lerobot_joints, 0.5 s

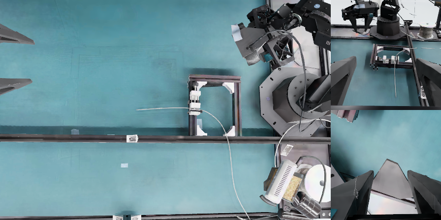R joints -43 -26 55 0 60 -68, 127 -333 107, 1 1 -100, 91 41 1, 36. L joints 0 -55 70 -1 -12 1, 4 184 298, 2 -100 -4, -100 -2 1, 64. Camera -162 3 810, 16 -13 -98, 0 -99 13
{"right_j1.pos": -42.9, "right_j2.pos": -26.4, "right_j3.pos": 55.0, "right_j4.pos": 0.5, "right_j5.pos": 60.2, "right_j6.pos": -68.1, "right_grip.pos": 57, "left_j1.pos": 0.2, "left_j2.pos": -55.4, "left_j3.pos": 69.5, "left_j4.pos": -1.3, "left_j5.pos": -12.5, "left_j6.pos": 1.1, "left_grip.pos": 100}

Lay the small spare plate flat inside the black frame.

{"right_j1.pos": -1.0, "right_j2.pos": -20.5, "right_j3.pos": 49.8, "right_j4.pos": 0.0, "right_j5.pos": 59.6, "right_j6.pos": -30.8, "right_grip.pos": 22, "left_j1.pos": 0.2, "left_j2.pos": -55.4, "left_j3.pos": 69.5, "left_j4.pos": -1.3, "left_j5.pos": -12.5, "left_j6.pos": 1.1, "left_grip.pos": 100}
